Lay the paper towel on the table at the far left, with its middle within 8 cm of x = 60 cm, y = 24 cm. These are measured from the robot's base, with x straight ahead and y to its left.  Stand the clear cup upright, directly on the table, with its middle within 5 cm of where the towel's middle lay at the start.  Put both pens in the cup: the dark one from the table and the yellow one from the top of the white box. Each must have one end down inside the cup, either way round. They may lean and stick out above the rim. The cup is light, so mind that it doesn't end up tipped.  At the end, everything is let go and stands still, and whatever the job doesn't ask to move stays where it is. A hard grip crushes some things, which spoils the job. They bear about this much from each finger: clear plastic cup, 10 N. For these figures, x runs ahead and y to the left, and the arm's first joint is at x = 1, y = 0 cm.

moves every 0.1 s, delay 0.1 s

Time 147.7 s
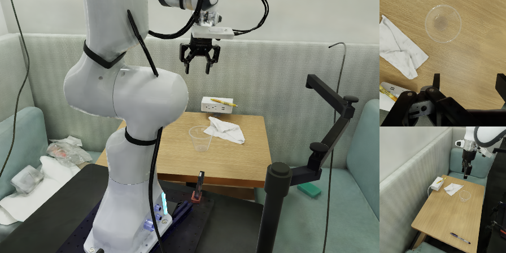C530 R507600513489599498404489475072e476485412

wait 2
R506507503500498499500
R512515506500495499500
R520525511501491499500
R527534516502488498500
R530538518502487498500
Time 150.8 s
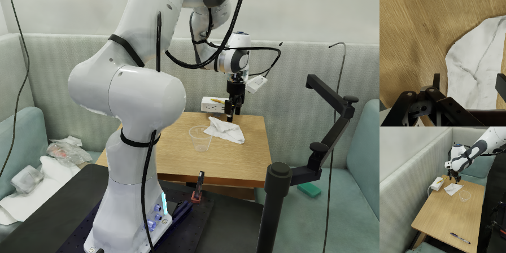C530 R547657531500600497447498415072e499519453

R501508505503498501500
R501504506503499501500
R501502506503500501500
R501501506503501501500
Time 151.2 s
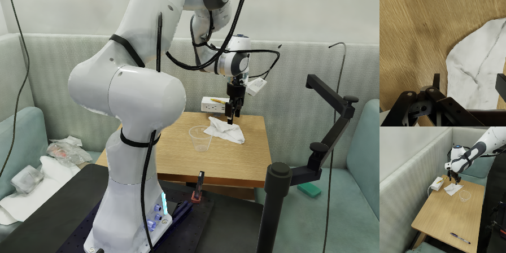C530 R548659531500600497449497414072e500520454

R500500505503501501500
R500501504503501501500
R500501503503501500500
hold
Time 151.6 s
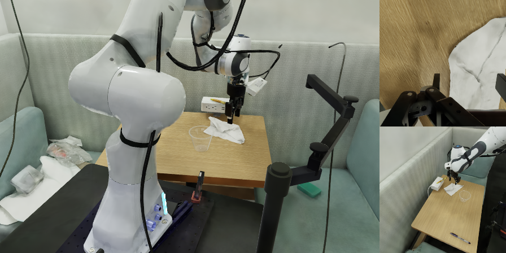C530 R548659532500600498449498414072e500521454

hold
R498500499
R498500498
R498499498
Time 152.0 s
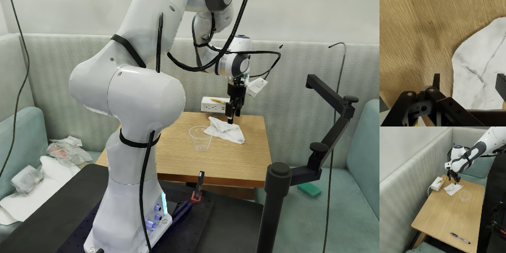C530 R548659533500600500448500414072e501521453

R499499497
R499499498
R499498498
R500497499
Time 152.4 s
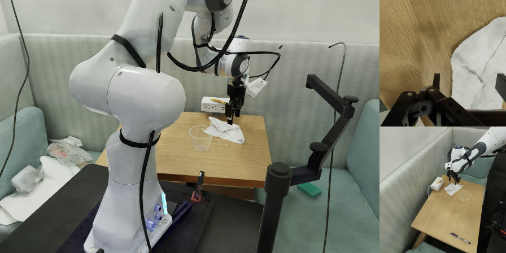C530 R548660533500600500448500414072e501521453

R500497499
R500497499
R500497499
R500498499
R499498499
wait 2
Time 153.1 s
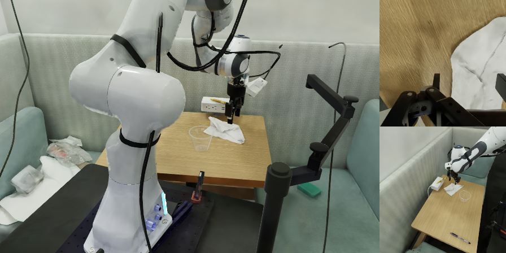C530 R548659532500600500448500414072e501520453

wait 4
R499512497
R498523494
R498531495
R500537498
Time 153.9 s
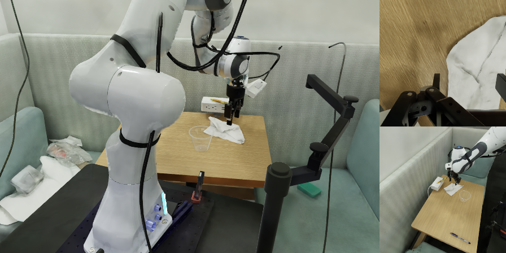C530 R547662530500600499448499415072e501521454

R502530502501499500460
R503521504501499500460
R504512507501499500460
R504507508501499500460
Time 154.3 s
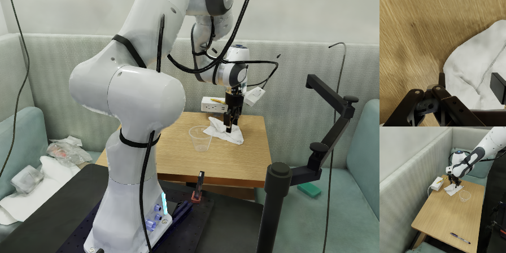C530 R546668529500600498448498415056e502524455

R504505509501499500460
R504506508501499500460
R503506507501499500468
R502506505501499500476
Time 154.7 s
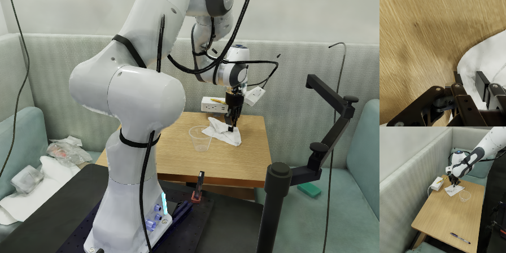C530 R546668530500600499448499414024e502524455

R501505503501499500476
R501505502501500500476
R500504501
R500504500
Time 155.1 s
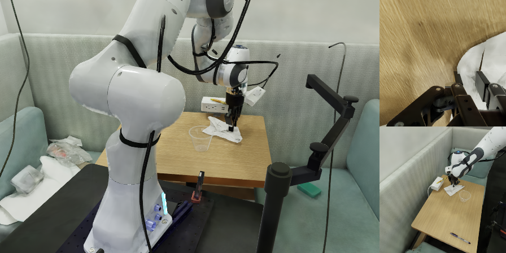C530 R547668531500600499448500414024e502525456

R500504499
R500504498
R499493498
R498482498
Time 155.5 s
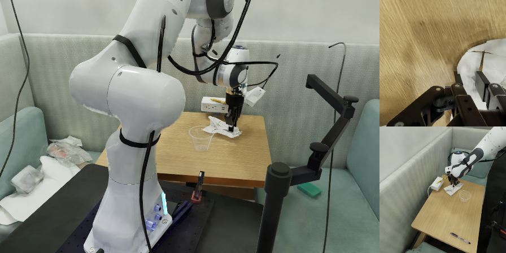C530 R547669531500600500448500414024e502525456

R496461497
R493441497
R487424495
R481414491
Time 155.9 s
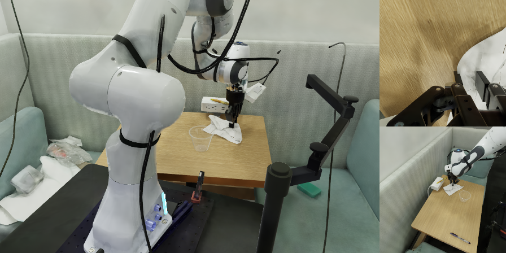C530 R548663534501600502449502414024e501523454

R481432486497500501490
R466443486497502501490
R453453487497504501490
R443465490497505501490
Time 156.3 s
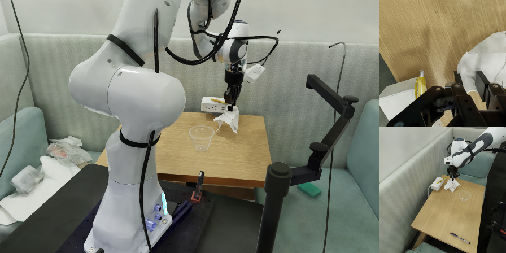C530 R544645536500600502449502414024e497512449

R439473492497505501490
R443478491497505500490
R451482490497505500490
R460484489497505500490
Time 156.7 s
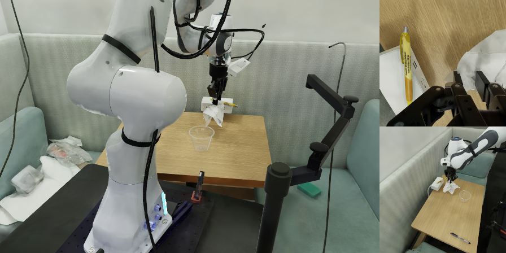C530 R528640538500600502447501415024e491508447

R468484488498504500490
R474485488498504500490
R479485488498504499490
R482485488498503499490
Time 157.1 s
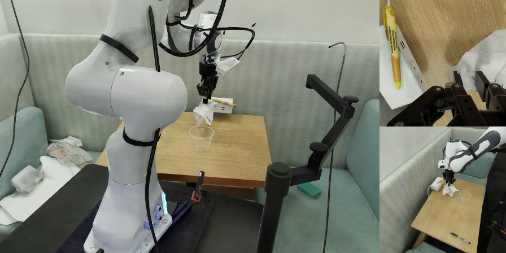C530 R519639539499600501446500416024e488506447

R484486488498503499490
R485486488499503499490
R485486488499503500490
R485486488499503500490
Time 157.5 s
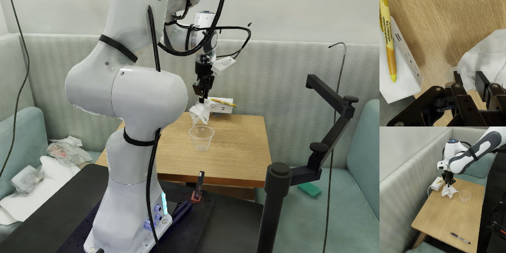C530 R515639540499600501445500417024e486506447

R486486488499503500490
R489486488499503499490
R492487488
R494487488
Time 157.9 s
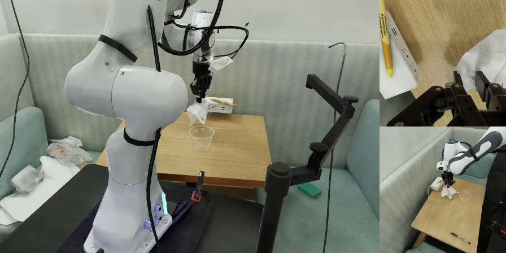C530 R512639540499600501444500417024e485505447

R495487487
R496487487
R497488489
R498490491
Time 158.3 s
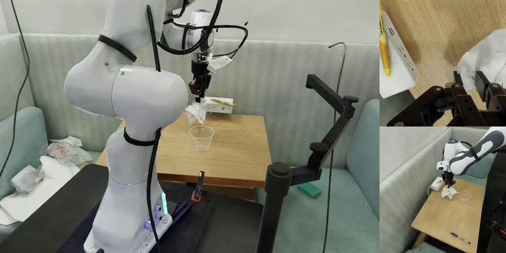C530 R511637539500600501443500418024e485504445

R500494494
R500499496
R501502499
R501503501
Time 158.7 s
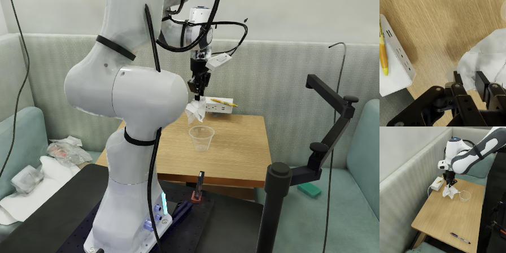C530 R511635537500600500442500418024e484502443

R501503502
R501502503
R501502504
R501502504
R501502504
R501502504
R501502504
R500502503
R500501502
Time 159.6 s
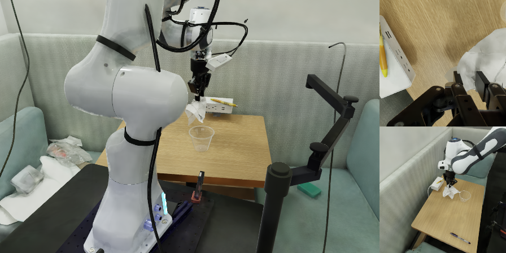C530 R511635537500600500442500418024e484502444

hold
hold
hold
hold
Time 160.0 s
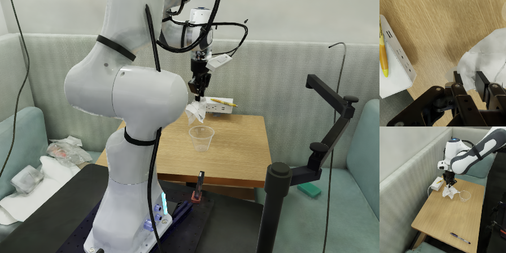C530 R511636537500600500442500418024e483502444

hold
R489501505500505500490
R479502512500510500490
R468503519500515500490
R461505524500519500490
R465506523500518500490
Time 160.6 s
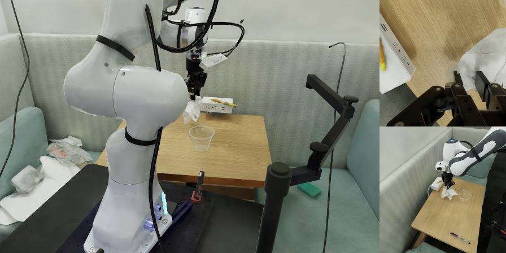C530 R505636540500600500435500424024e482503446

R466506523500519500490
R467507524500521500490
R471506522500520501490
R468506524500520501490
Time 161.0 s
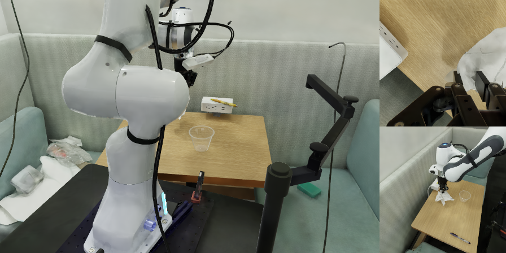C530 R494637547500600500423500437024e477506449

R465506525500521501490
R467506524500520501490
R465507525500520501490
R463508526500521501490
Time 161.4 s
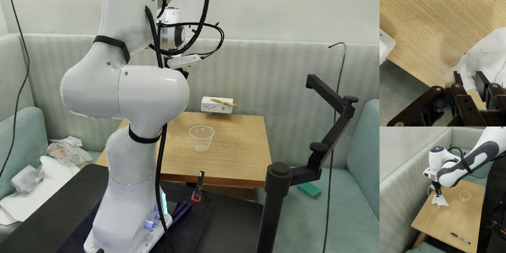C530 R483638554501600500412501452024e473509453

R466508524500520502490
R466513519500523502490
R466517515500526502490
R473527501500528501490
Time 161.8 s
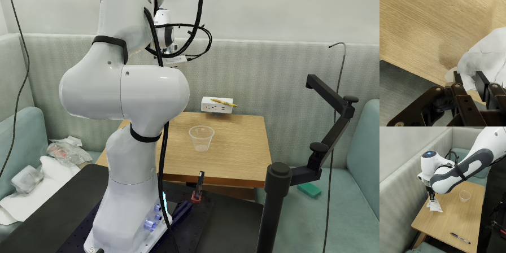C530 R471640560501600500404501474024e467514457

R479534489500528501490
R489527488501521501490
R495528481502518501490
R498528474502517502490
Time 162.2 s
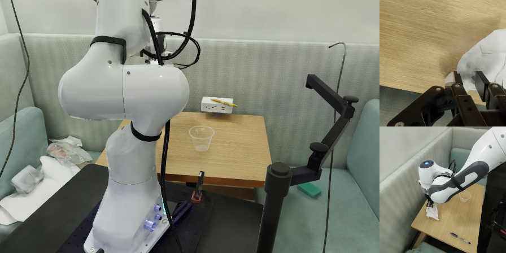C530 R466648558501600498400501493024e464517459

R499524473502515502490
R498524468502510501490
R497522468502506501490
R496518469502504501490
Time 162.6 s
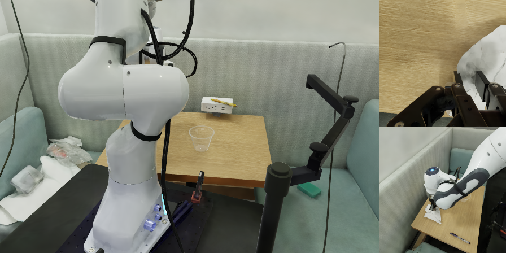C530 R465657550501600499400501504024e462517460

R496516474501504501490
R497514479502503502490
R498512484502503502490
R499510487502503502490
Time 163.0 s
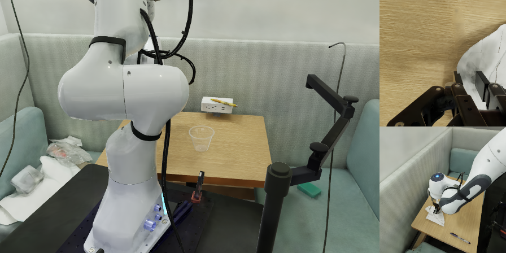C530 R464662545501600498400501505024e462517460

R499510491502502502490
R498510494502502502490
R498511496502502502490
R497512496502502502490
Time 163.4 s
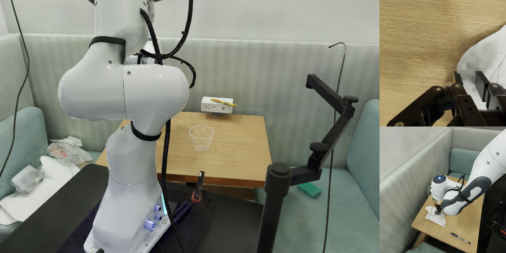C530 R464665543501600498400501506024e461518460

R497512497502502502490
R497509498502502502520
R497506498502502502520
R497503499502502502520
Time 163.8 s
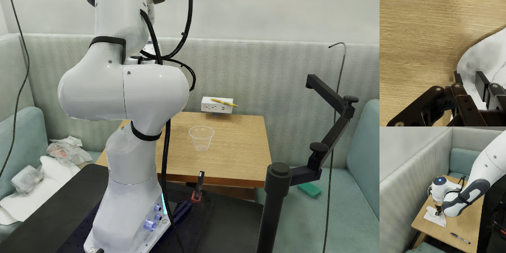C530 R464668542502600498400502506031e461519461

R497501500502502502513
R497501500502502502500
R497501500502502502500
R498501499
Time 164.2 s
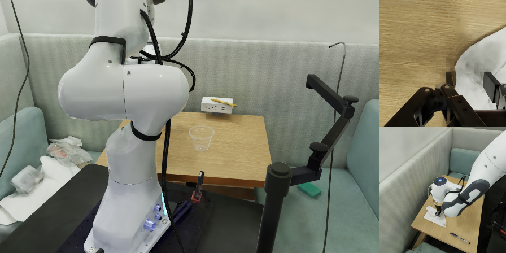C530 R464668543501600499400501507044e461520461

R499501497
R500501497
R501500498
hold
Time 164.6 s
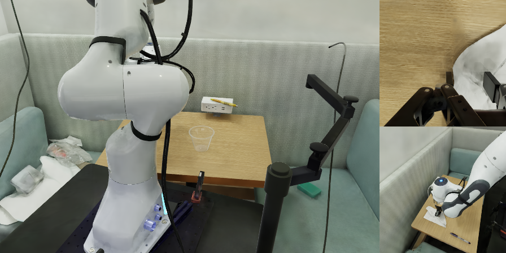C530 R464668542500600500400500508044e461520461

hold
hold
hold
hold
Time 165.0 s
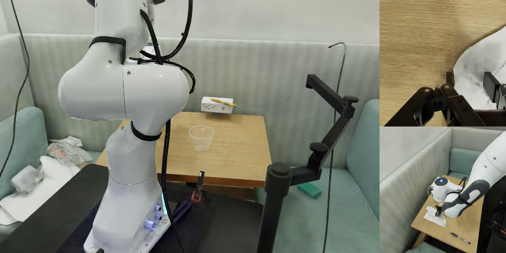C530 R464668542500600500400500508044e461520461

hold
hold
hold
hold
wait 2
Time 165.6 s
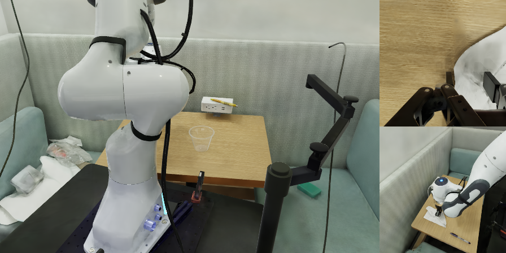C530 R464668542500600500400500508044e462520461

hold
R500488499499501498500
R500477498499502496500
R507459491497505491494
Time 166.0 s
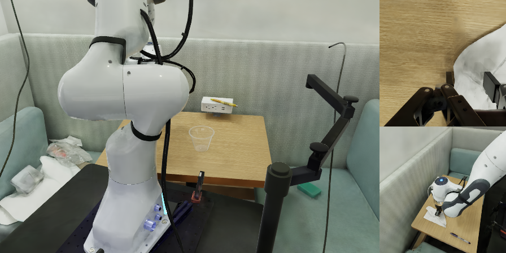C530 R464666543500600501400500507044e461518459

R514445482496508487494
R523450471496508485494
R528461463497508486500
R534475457497508487500
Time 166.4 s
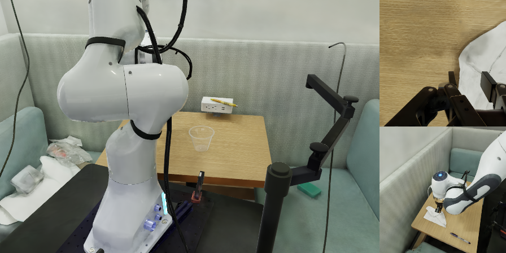C530 R467655540509600498401509512038e458511454

R537484454497507488500
R538487455497507488500
R536487458498507488500
R535485460499507488500
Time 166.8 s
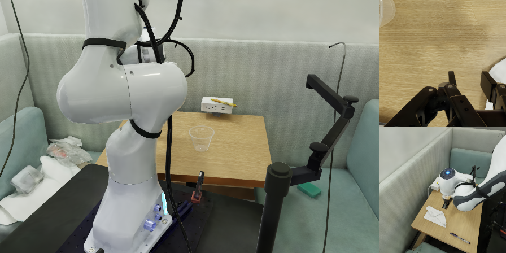C530 R477650528518598494403519517038e457504448

R533484461500506489500
R533484462500506489500
R531485465500506490500
R528488470501505491500
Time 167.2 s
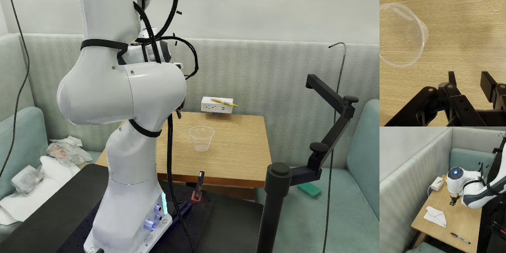C530 R488647516527596490407529521038e457500443

R524490476501504492500
R520491481502504493500
R516492486502503494500
R512493492502502495500
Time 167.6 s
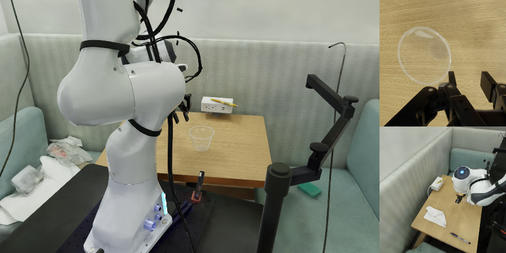C530 R495646507533594487410535524038e458497439

R510496496502502495500
R509498499502503494500
R509501500502503494500
R509502501502503493500
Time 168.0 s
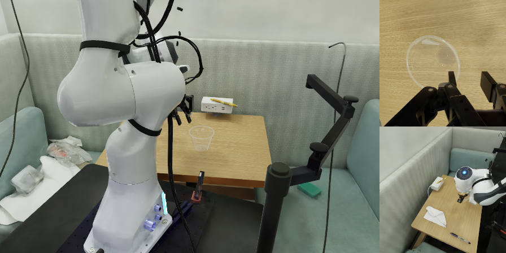C530 R496646504534593486410536526038e458496438

R511504502502502493500
R511505503502502493500
R510504505502501493500
R509502507502501494500
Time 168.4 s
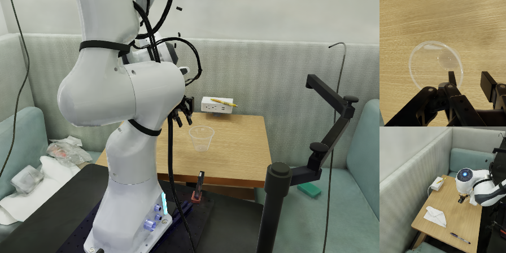C530 R497647502536592485412539527038e457497438

R508500508502501495500
R507499509503501495500
R507498509503501495500
R507498509503500495500
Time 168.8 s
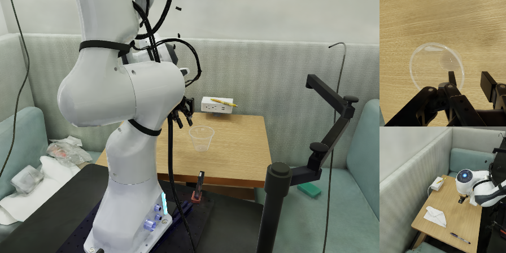C530 R498647502537592485413540528038e456497439

R506499508502500496500
R504500506
R503500505
R502500504
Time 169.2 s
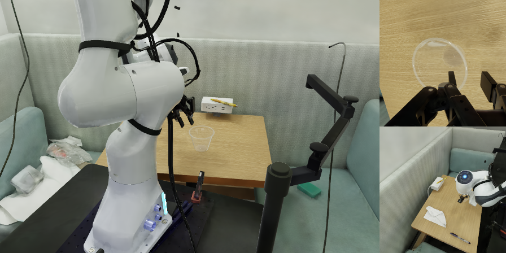C530 R499647504540591487414542529038e455498439

R501500502
hold
hold
hold
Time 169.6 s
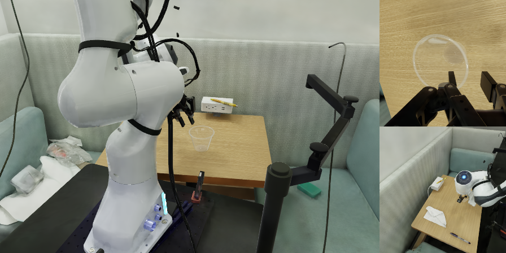C530 R500647505541590487414543529038e455499440

hold
R502507499
R505514499
R510527497
R514537496
R513537496
R509534497
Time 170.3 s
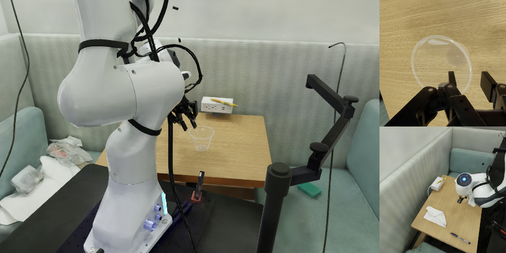C530 R502653504541590488414543528038e454502444

R504523499499501502470
R499513502500501502470
R497507503500501502472
R496503502500502503482
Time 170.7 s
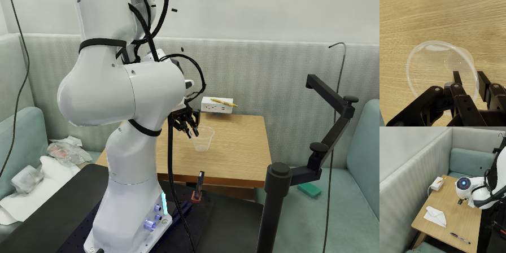C530 R505659503542590487415544527021e453506449

R496503501500502503491
R496503500500502503500
R497502499
R498501499
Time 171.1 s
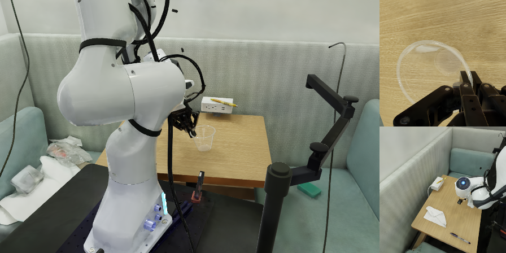C530 R504660503541590487415543529007e453507449

hold
hold
hold
hold
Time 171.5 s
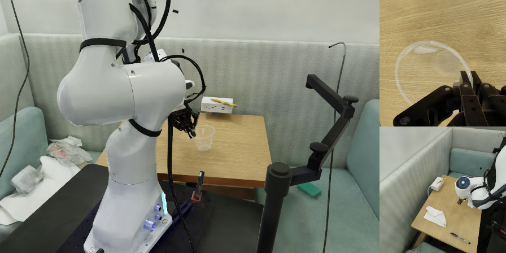C530 R504660503540591487414542529007e454507449

R505497498498499495500
R510495497497500491500
R514484495497500490500
R518473496498500490500
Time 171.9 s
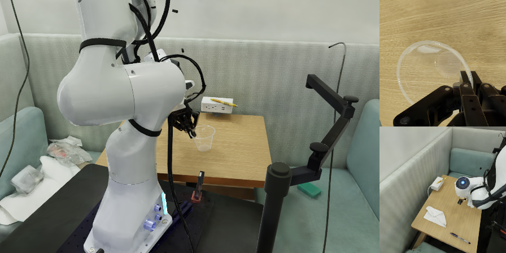C530 R505659502542589485415545527007e453506449

R518466496499500492500
R516462495499501493500
R510469495500501495500
R505478494500501497500
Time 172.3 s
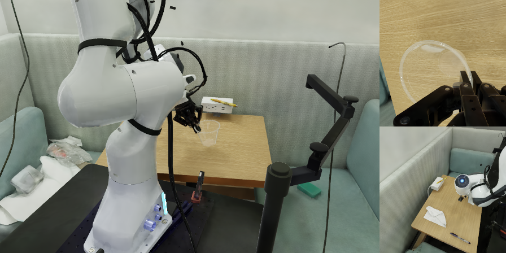C530 R510653503547587484417550526007e452504447

R501487493
R501493492
R501495492
R501495493
